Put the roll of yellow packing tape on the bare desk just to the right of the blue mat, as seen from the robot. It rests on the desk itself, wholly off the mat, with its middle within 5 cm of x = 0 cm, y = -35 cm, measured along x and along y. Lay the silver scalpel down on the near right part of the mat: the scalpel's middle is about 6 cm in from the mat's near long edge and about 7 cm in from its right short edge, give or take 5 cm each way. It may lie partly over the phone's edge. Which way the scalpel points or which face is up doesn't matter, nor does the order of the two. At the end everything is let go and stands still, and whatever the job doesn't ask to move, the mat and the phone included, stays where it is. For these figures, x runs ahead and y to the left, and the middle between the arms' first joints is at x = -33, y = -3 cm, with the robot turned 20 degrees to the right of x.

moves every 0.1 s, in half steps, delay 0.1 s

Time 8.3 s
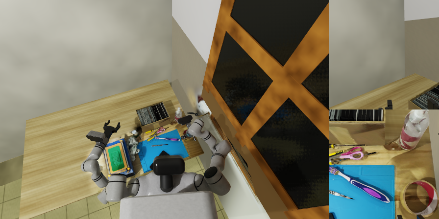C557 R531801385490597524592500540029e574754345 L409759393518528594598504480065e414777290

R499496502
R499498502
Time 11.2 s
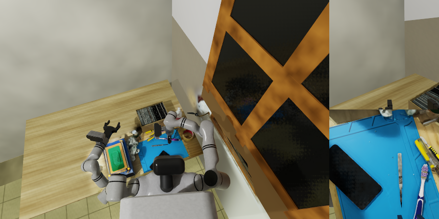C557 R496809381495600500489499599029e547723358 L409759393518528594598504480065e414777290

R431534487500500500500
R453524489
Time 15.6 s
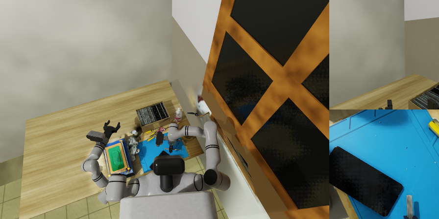C557 R505819367494600502512499599009e560726358 L409759393518528594598504480065e414777290

R542538484500508500500
R519524493
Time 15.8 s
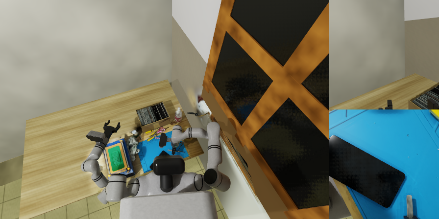C557 R510824365495600502515499599009e564727358 L409759393518528594598504480065e414777290

R505518497
R502514499
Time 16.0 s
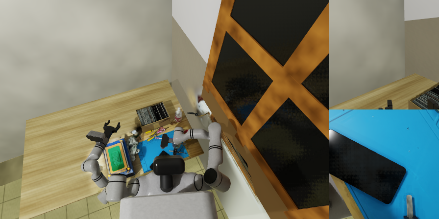C557 R511825366495600502515499599009e565728357 L409759393518528594598504480065e414777290

R501510496
R499506498498500499511
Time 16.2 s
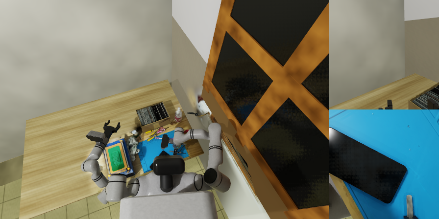C557 R511826365495600502515499599009e565729357 L409759393518528594598504480065e414777290

R499504498498500499511
R499502498500500500508
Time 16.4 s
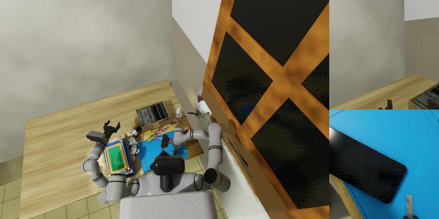C557 R511826366495600502515499599017e565729357 L409759393518528594598504480065e414777290

hold
hold
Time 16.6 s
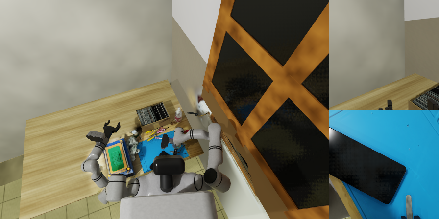C557 R511826366495600502515499599017e565729357 L409759393518528594598504480065e414777290

hold
hold
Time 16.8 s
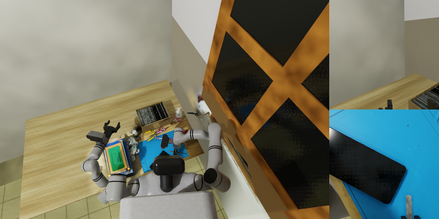C557 R511826366495600502515499599017e565729357 L409759393518528594598504480065e414777290

R499482498
R499462498
R507430483
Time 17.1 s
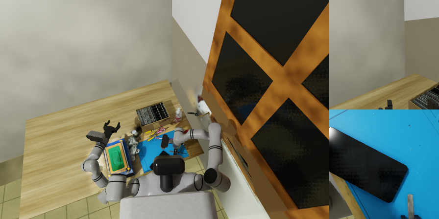C557 R510823365495600501515500599018e566726357 L409759393518528594598504480065e414777290

R518412464
R526410451
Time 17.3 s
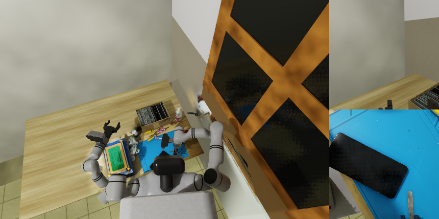C557 R512814360494600501515500599018e568721357 L409759393518528594598504480065e414777290

R531416448
R521450470
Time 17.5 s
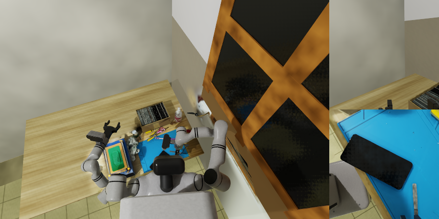C557 R515806354494600501515500599018e570716357 L409759393518528594598504480065e414777290

R507484496
hold
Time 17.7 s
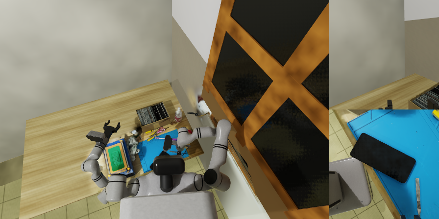C557 R516804354495600501515499599018e572714356 L409759393518528594598504480065e414777290

hold
hold
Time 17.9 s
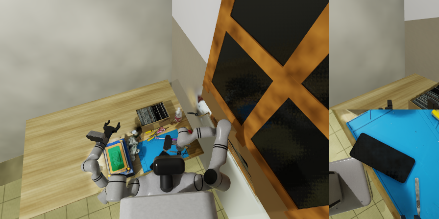C557 R516804354495600501515499599018e572714356 L409759393518528594598504480065e414777290

hold
hold
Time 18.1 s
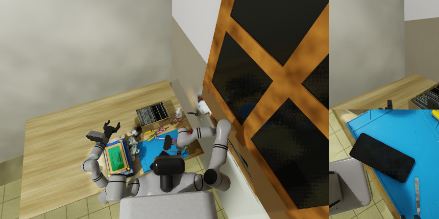C557 R516804354495600502515499599018e572714356 L409759393518528594598504480065e414777290

hold
hold
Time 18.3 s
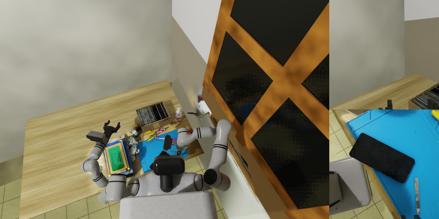C557 R515804354495600502515499599018e572714356 L409759393518528594598504480065e414777290

hold
hold
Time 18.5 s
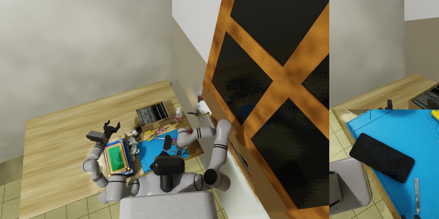C557 R515804354495600502515499599018e572714356 L409759393518528594598504480065e414777290

hold
hold
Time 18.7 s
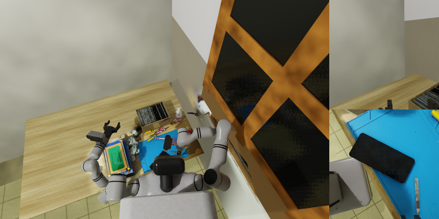C557 R516804354495600502515499599018e572714356 L409759393518528594598504480065e414777290

hold
hold
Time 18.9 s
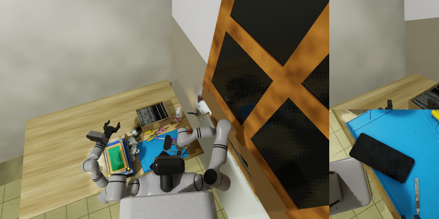C557 R516804354495600502515499599018e572714356 L409759393518528594598504480065e414777290

done
